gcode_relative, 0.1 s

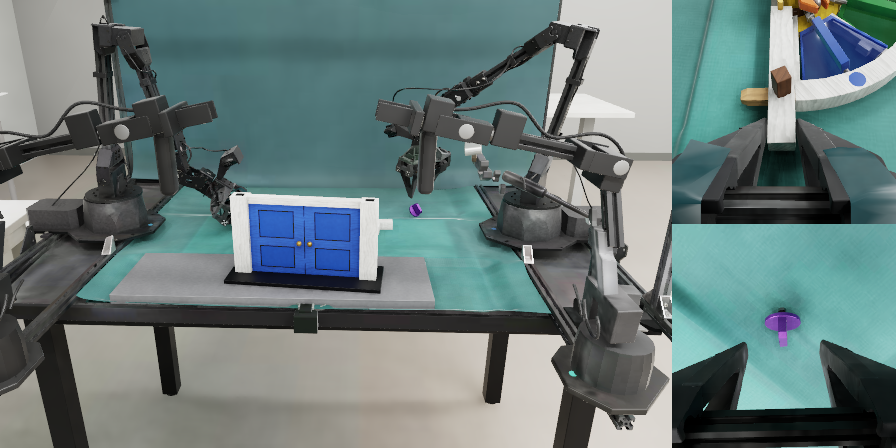R 139 -235 54, 12 13 -98, 70 -71 -1, 49. L 17 143 14, 3 -83 -56, -100 -3 -1, 19. Camera -1175 -92 477, 93 4 -36, 5 -100 0

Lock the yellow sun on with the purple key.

T1 G91 G1 X0.4 Y0.3 Z-0.1 A0.0 B0.0 C0.0 S49.8
T2 G91 G1 X0.0 Y0.0 Z0.0 A0.0 B0.0 C0.0 S12.3
